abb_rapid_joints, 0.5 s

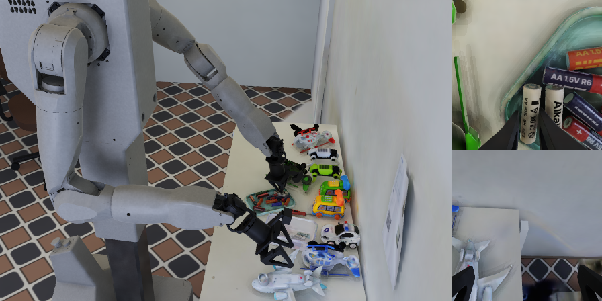R joints 6 -9 1 98 -1 -39 0, 599 -274 281, 80 -5 -59, 3 -99 13, 89. L joints 32 38 -74 -54 57 38 -2, 543 337 16, 20 2 -98, -39 -91 -10, 17. Torso joints -38. Base. Camera 592 -1277 1303, -14 81 -56, 99 17 0
T_ROB_R: MoveAbsJ [5.9,-8.6,1.0,98.4,-0.6,-39.2,-0.1], vmax, fine, tool0;
T_ROB_R: g_MoveTo 89.5;
T_ROB_L: MoveAbsJ [32.3,37.8,-73.6,-54.1,57.4,37.6,-1.9], vmax, fine, tool0;
T_ROB_L: g_MoveTo 17.1;
Set_torso [-38.1];
Set_base [0.0,0.0,0.0];

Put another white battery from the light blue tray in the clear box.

T_ROB_R: g_MoveTo 89.4;
T_ROB_L: MoveAbsJ [32.5,37.7,-73.6,-53.9,57.3,37.3,-1.6], vmax, fine, tool0;
T_ROB_L: g_MoveTo 0.0;
